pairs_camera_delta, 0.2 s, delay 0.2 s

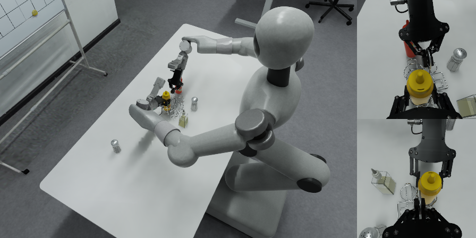R -33 -157 1437, -29 95 10, -93 -31 22, 3. L -76 -114 1427, 40 -27 88, 88 39 -28, 40. Camera 1232, 0 -58 -81

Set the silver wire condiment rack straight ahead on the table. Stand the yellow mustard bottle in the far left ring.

R: position x=+0 y=+0 z=+0 grip=-3 | L: position x=+1 y=+21 z=+32 rotation rx=-0.3 ry=+0.2 rz=-0.1 grip=-10
